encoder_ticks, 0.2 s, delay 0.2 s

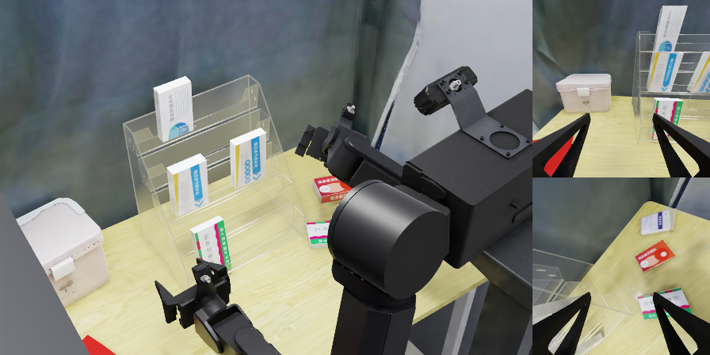R joints -21 -3 24 -92 -22 -76 45, 496 -151 193, 64 -21 -74, -68 -60 -42, 90. L joints -10 -18 -6 92 18 3 10, 420 274 177, 100 -4 0, -4 -100 2, 89. Camera -417 740 1270, 58 -47 -67, -63 -78 0
1809,2017,2318,1004,1797,1187,2560,90,1938,1849,1982,3097,2249,2085,2157,89

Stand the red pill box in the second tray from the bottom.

1758,1996,2118,1093,1723,1126,2619,90,1938,1849,1982,3097,2249,2085,2157,91
